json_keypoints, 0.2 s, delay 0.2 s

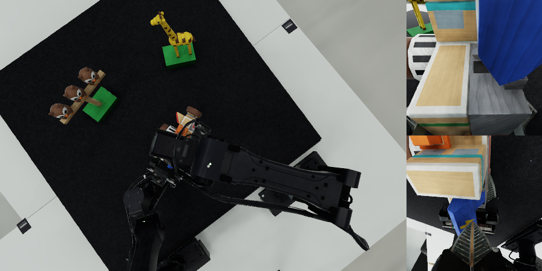R 300 30 224, 8 38 -92, -91 -36 -22, 0. L 322 47 118, 42 -86 -29, -90 -44 0, 62. Camera 294 -49 833, 5 -3 -100, -57 -82 0
{"right": {"points": [290.7, -15.2, 335.1, 309.1, 33.5, 226.5, 290.9, 26.3, 222.1]}, "left": {"points": [272.0, 150.0, 152.3, 285.4, 28.6, 118.0, 359.5, 64.8, 117.7]}}

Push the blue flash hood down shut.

{"right": {"points": [321.5, -1.8, 310.4, 339.3, 49.3, 202.8, 321.4, 41.9, 198.2]}, "left": {"points": [272.2, 150.1, 152.3, 295.7, 33.5, 117.8, 350.5, 60.7, 117.5]}}
